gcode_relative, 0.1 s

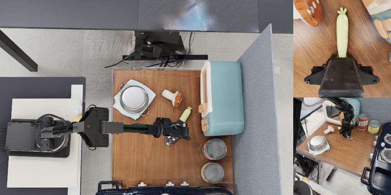R 399 35 14, 3 9 -100, 87 -50 -2, 19. Camera 299 -81 1288, 0 18 -98, 100 4 1

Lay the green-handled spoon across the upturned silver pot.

G91 G1 X-0.9 Y-0.8 Z-0.2
